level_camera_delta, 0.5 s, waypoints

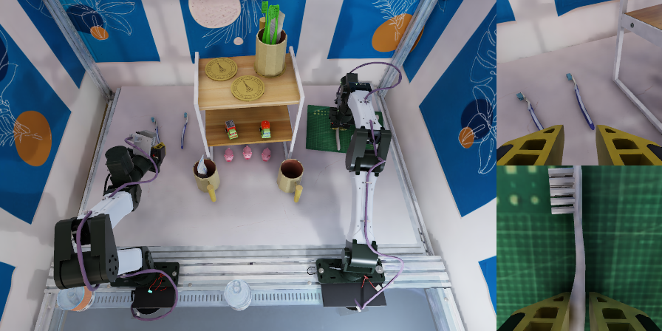R 347 945 718, 2 99 16, 99 0 -13, 10. L -304 793 534, 27 30 91, 95 8 -31, 20. Camera 960, -1 87 50, 100 1 0

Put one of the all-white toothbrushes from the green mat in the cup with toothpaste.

R500483506502499500490 L500500500500500501501
